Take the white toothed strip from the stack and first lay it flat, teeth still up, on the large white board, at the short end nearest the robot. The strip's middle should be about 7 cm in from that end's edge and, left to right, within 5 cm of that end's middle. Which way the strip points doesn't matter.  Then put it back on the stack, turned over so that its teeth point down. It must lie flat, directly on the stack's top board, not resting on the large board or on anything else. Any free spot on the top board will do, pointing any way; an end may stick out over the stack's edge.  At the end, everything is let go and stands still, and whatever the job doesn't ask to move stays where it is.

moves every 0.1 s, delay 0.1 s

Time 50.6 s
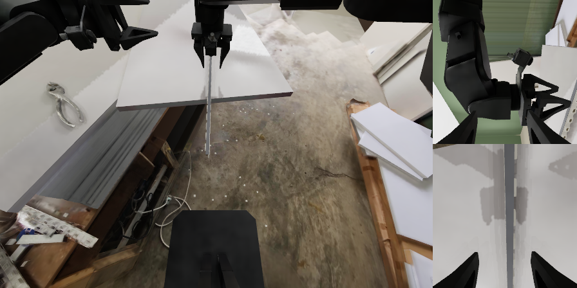C560 R497565358500600500400500502049e549492310 L468530340600501500499600500047e380531273

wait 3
R499502500
R497504500
R496509500500498500500
R495514499
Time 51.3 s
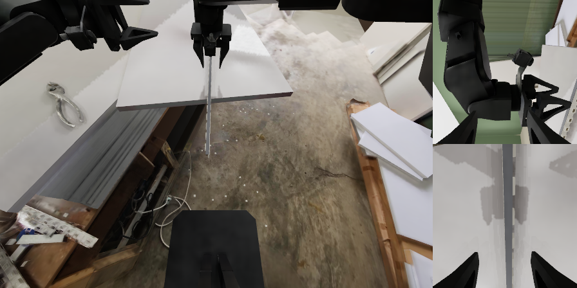C560 R496565359500600501400500501049e548493311 L468530341600501500499600500047e380531273

R497519498
R498519498498499500500
R499513498
R500508499
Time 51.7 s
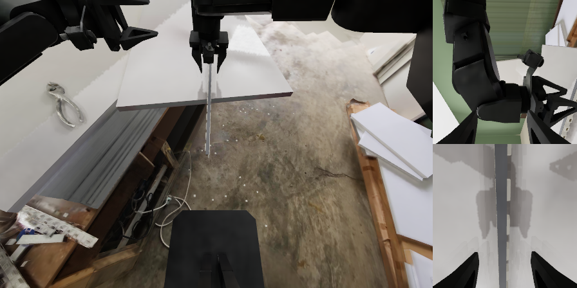C560 R495570358500600500400500500049e547496311 L468530341600501500499600500047e380531273

R500505499
R500505499
R500505498
R500505498
R500504498
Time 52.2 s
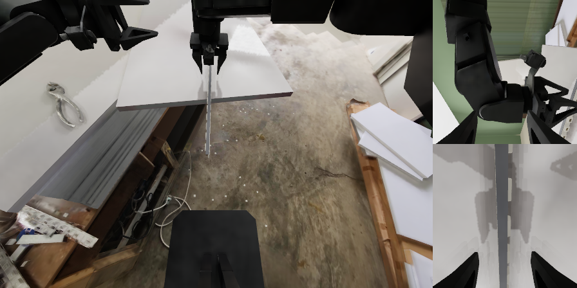C560 R496571359500600500400500500049e547496311 L468530341600501500499600500047e380531273

hold
hold
hold
R500499499500500500460
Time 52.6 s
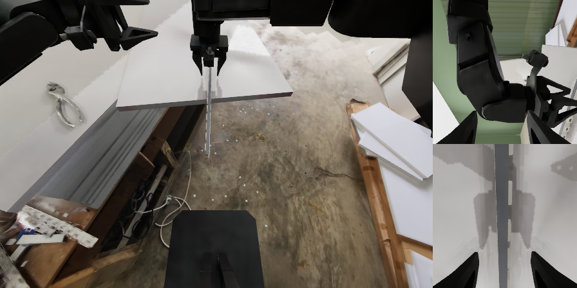C560 R496571358500600500400500500049e547497311 L468530341600501500499600500047e380531273

R500499499500500500460
R500499500500500500465
R500499500500500500486
R500499500500500500491
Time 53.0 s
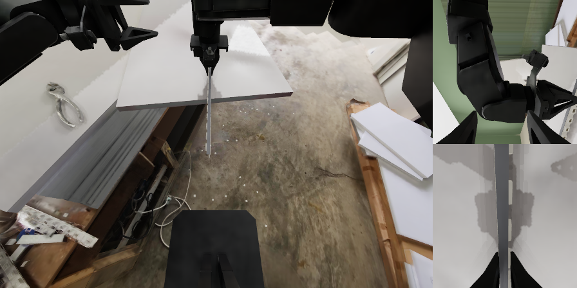C560 R496571358500600500400500500010e547497311 L468530341600501500499600500047e380531273

R500499500500500500491
R500499500500500500491
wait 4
R500498500500500503491
R500498500500500505491
R498498499499500511491
R500498499498500516491
